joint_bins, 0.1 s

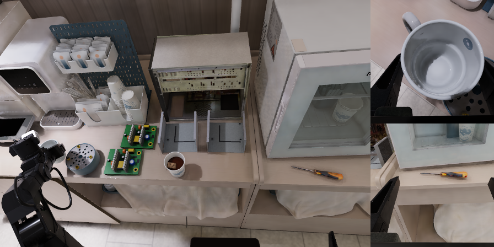R joints 0 0 -2 -1 -1 4, 118 -337 139, 100 -2 5, -1 -100 -8, 101. L joints 37 110 -69 -4 -4 1, 397 603 124, 67 42 -61, 53 -85 0, 75. Camera 0 6 845, 56 12 -82, 4 -99 -12

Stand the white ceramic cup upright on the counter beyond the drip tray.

128 128 128 128 128 128 255 130 142 122 121 131 128 172
